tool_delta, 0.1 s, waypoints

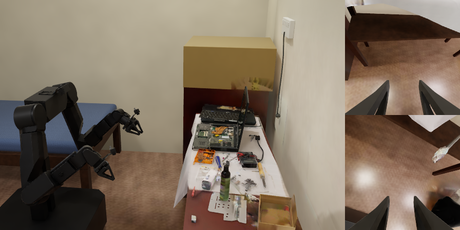R -289 865 1505, 66 75 -5, 25 -28 -93, 36. L -195 828 1967, 76 57 -31, -28 -14 -95, 44. Base. Camera 807, 0 34 94, 100 0 0

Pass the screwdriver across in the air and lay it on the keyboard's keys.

R524513440504494488501 L553526452487502486501 B500500500
